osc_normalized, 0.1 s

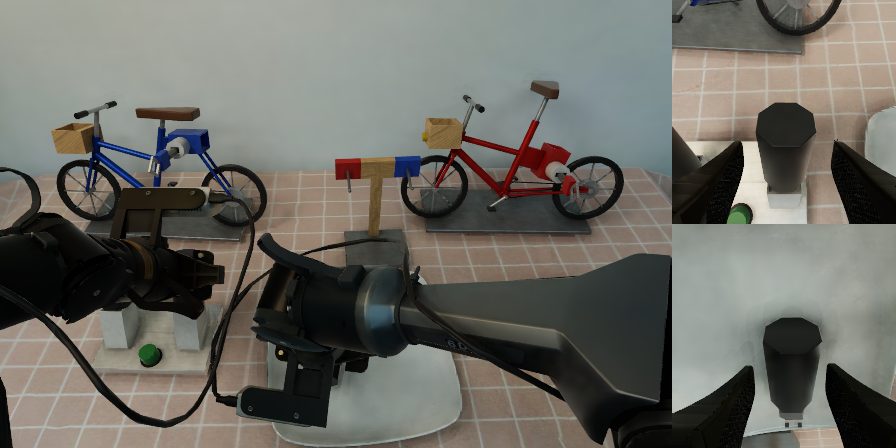R 278 35 44, 32 -7 -95, 17 99 -2, 51. L 345 216 115, 59 -1 -81, -3 -100 -1, 62. Camera 15 16 541, 70 1 -72, 0 -100 -2

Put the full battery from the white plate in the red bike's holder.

[0.002, 0.001, -0.019, 0.000, 0.000, 0.000, -0.05, -0.052, 0.002, 0.072, 0.000, 0.000, 0.000, -0.28]
